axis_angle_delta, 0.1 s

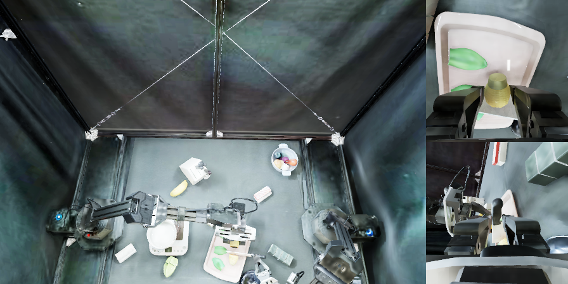R -124 -167 75, 91 28 -30, -22 -29 -93, 14. L -65 -87 44, -17 -7 -98, -13 -99 9, 33. Camera -228 13 1254, 45 -1 -89, 2 -100 1

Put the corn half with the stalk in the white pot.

right position: -0.3 0.1 -0.1; rotation: -0.60 0.55 0.58 0.8; gripper: 0.0
left position: 0.6 1.2 4.8; rotation: -1.00 0.02 0.05 1.1; gripper: 2.5
